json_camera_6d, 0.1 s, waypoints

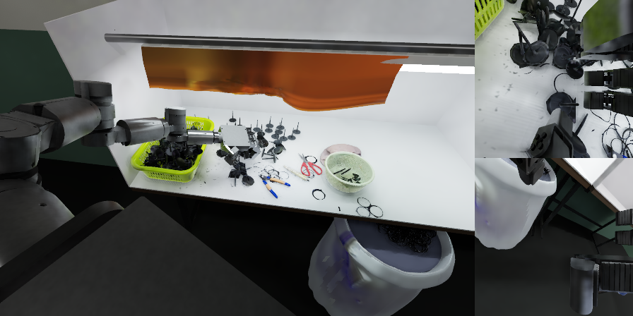R 619 473 462, 29 2 96, -90 -34 28, 124, tips -61 -28 152, -103 -169 146, -78 -189 142, -6 -90 64. L 16 2 932, -13 71 70, 76 -38 52, 31, tips -57 89 122, -60 125 120, -38 151 126, -11 105 32. Base. Head 37 43. Camera 680, -1 -73 -68
{"right": {"position": [0.619, 0.473, 0.462], "rotation": [-0.330, 0.941, 0.078, -0.900, -0.339, 0.276], "gripper": 0.124, "thumb": [-0.061, -0.028, 0.152], "index": [-0.103, -0.169, 0.146], "middle": [-0.078, -0.189, 0.142], "ring": [-0.006, -0.090, 0.064]}, "left": {"position": [0.016, 0.002, 0.932], "rotation": [-0.632, -0.598, 0.493, 0.764, -0.378, 0.523], "gripper": 0.031, "thumb": [-0.057, 0.089, 0.122], "index": [-0.060, 0.125, 0.120], "middle": [-0.038, 0.151, 0.126], "ring": [-0.011, 0.105, 0.032]}, "base": [0.000, 0.000, 0.000], "head": [0.644, 0.750]}

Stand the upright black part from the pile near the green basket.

{"right": {"position": [0.619, 0.473, 0.462], "rotation": [-0.330, 0.941, 0.078, -0.900, -0.338, 0.275], "gripper": 0.124, "thumb": [-0.060, -0.028, 0.152], "index": [-0.103, -0.169, 0.146], "middle": [-0.079, -0.190, 0.142], "ring": [-0.006, -0.090, 0.064]}, "left": {"position": [0.014, 0.005, 0.937], "rotation": [-0.641, -0.592, 0.489, 0.757, -0.380, 0.532], "gripper": 0.031, "thumb": [-0.057, 0.089, 0.122], "index": [-0.060, 0.124, 0.119], "middle": [-0.038, 0.150, 0.126], "ring": [-0.011, 0.105, 0.032]}, "base": [0.000, 0.000, 0.000], "head": [0.641, 0.751]}
